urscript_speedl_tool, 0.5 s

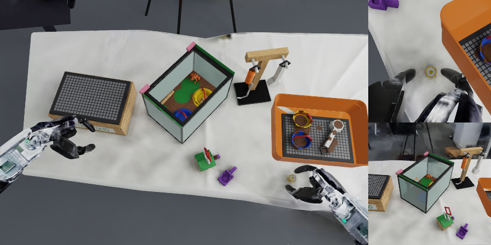R 290 750 135, -44 83 34, 60 0 80, 38, tips 20 -8 149, 13 54 147, 0 30 93, -13 21 91, -33 33 92. L -230 661 221, 76 64 11, -15 0 99, 34, tips 19 9 148, 29 64 138, 28 31 78, 40 30 74, 52 31 72. Camera 770, 0 93 37, 100 0 0

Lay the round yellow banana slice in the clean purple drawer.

speedl(in_tool([-0.005, 0.000, 0.010, 0.00, 0.00, 0.00]), a=5) # right
rq_move(162) # right
set_thumb([0.000, 0.000, 0.000]) # right
set_index([0.000, 0.000, 0.000]) # right
set_middle([0.000, 0.000, 0.000]) # right
set_ring([0.000, 0.000, 0.000]) # right
set_little([0.000, 0.000, 0.000]) # right
speedl(in_tool([0.000, 0.000, 0.000, 0.00, 0.00, 0.00]), a=5) # left
rq_move(157) # left
set_thumb([0.000, 0.000, 0.000]) # left
set_index([0.000, 0.000, 0.000]) # left
set_middle([0.000, 0.000, 0.000]) # left
set_ring([0.000, 0.000, 0.000]) # left
set_little([0.000, 0.000, 0.000]) # left
